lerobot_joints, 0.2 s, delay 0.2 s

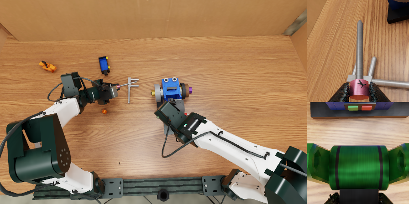R joints 47 89 51 -36 14 41, 246 -57 81, 36 1 -93, 5 -100 1, 26. L joints 10 105 51 2 57 83, 401 186 107, 49 -76 -42, -82 -22 -53, 15. Camera 62 39 785, 37 -2 -93, -3 -100 1
{"right_j1.pos": 46.7, "right_j2.pos": 88.6, "right_j3.pos": 51.2, "right_j4.pos": -36.1, "right_j5.pos": 13.8, "right_j6.pos": 41.3, "right_grip.pos": 29, "left_j1.pos": 10.5, "left_j2.pos": 104.9, "left_j3.pos": 50.9, "left_j4.pos": 1.9, "left_j5.pos": 57.5, "left_j6.pos": 82.8, "left_grip.pos": 16}

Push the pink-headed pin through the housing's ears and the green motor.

{"right_j1.pos": 42.7, "right_j2.pos": 90.6, "right_j3.pos": 53.4, "right_j4.pos": -33.1, "right_j5.pos": 13.3, "right_j6.pos": 36.6, "right_grip.pos": 0, "left_j1.pos": 5.5, "left_j2.pos": 96.9, "left_j3.pos": 40.3, "left_j4.pos": 10.1, "left_j5.pos": 58.6, "left_j6.pos": 85.6, "left_grip.pos": 0}
